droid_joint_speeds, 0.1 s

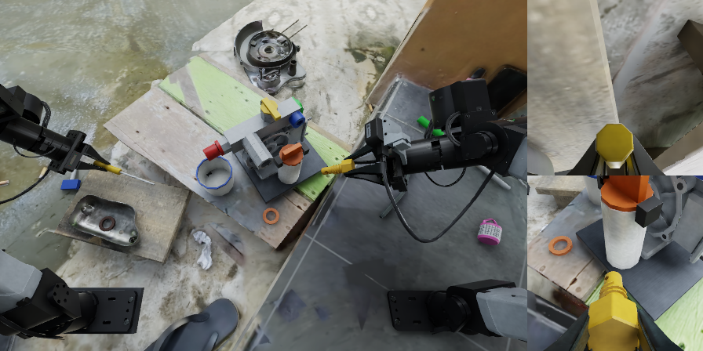R joints 9 83 47 -33 -52 -64, 259 -175 254, 9 81 -57, 99 -12 -1, 28. L joints 23 122 75 -57 25 -43, 321 407 126, -3 -47 -88, 93 -33 15, 15. Camera 54 0 692, 39 0 -92, 0 -100 0

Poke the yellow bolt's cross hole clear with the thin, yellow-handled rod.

[0.00, 0.00, 0.00, 0.00, 0.00, 0.00, 1.00, 0.01, 0.24, -0.08, 0.30, -0.02, 0.03, 1.00]
